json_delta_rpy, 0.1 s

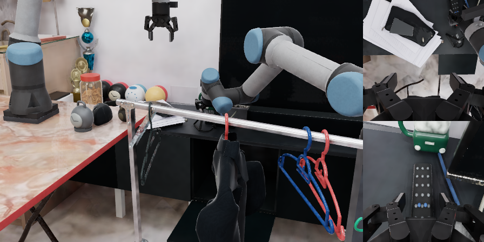R 642 70 605, 64 13 -76, 20 -98 0, 57. L 466 252 964, 0 1 -100, -9 -100 -1, 85. Camera -1286 -336 1213, 91 26 -32, 27 -96 0

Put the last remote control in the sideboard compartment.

{"right": {"position": {"x": 1.2, "y": 0.1, "z": -4.3}}}
